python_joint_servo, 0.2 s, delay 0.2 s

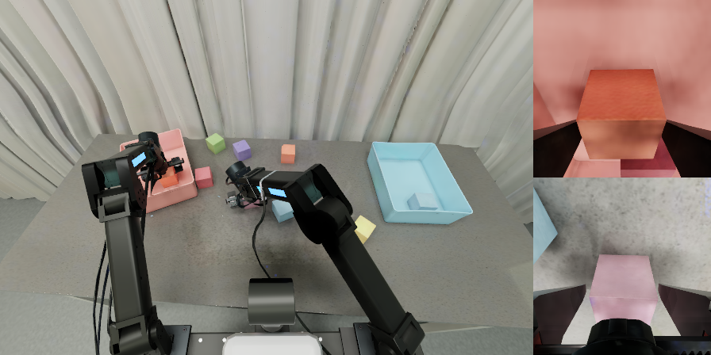R joints 39 147 104 -27 11 22, 448 72 38, 40 8 -92, -25 97 -2, 83. L joints 16 155 122 -33 -2 -6, 568 417 48, 37 16 -91, -37 93 1, 72. Camera -1 2 759, 60 1 -80, -1 -100 -2
right.servo_j([0.686, 2.563, 1.823, -0.463, 0.200, 0.385])
right.gripper.move(0.083)
left.servo_j([0.276, 2.708, 2.121, -0.571, -0.031, -0.105])
left.gripper.move(0.072)

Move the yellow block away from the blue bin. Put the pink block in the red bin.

right.servo_j([0.690, 2.550, 1.829, -0.445, 0.206, 0.397])
right.gripper.move(0.084)
left.servo_j([0.271, 2.703, 2.139, -0.559, -0.034, -0.111])
